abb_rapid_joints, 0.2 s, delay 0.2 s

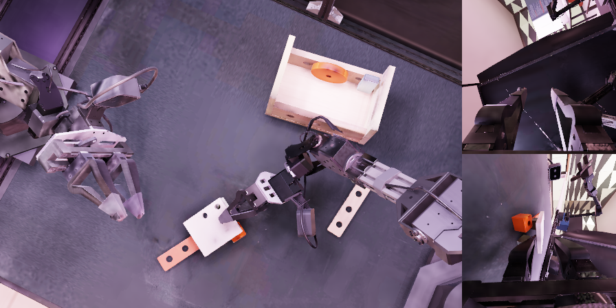R joints -21 32 21 82 67 129, -25 -7 60, -80 46 -39, -34 19 92, 28. L joints -3 -33 44 47 -29 -113, -97 96 431, -38 -91 18, 32 -31 -90, 33. Camera -109 -52 1212, 16 8 -98, 43 -91 0
T_ROB_R: MoveAbsJ [-21.4,32.0,21.4,82.3,66.8,129.2], vmax, fine, tool0;
T_ROB_R: g_MoveTo 27.9;
T_ROB_L: MoveAbsJ [-2.6,-33.4,44.1,47.5,-28.6,-113.1], vmax, fine, tool0;
T_ROB_L: g_MoveTo 33.1;

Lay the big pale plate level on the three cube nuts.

T_ROB_R: MoveAbsJ [-21.3,33.3,20.2,82.5,66.6,128.5], vmax, fine, tool0;
T_ROB_R: g_MoveTo 49.0;
T_ROB_L: g_MoveTo 34.0;
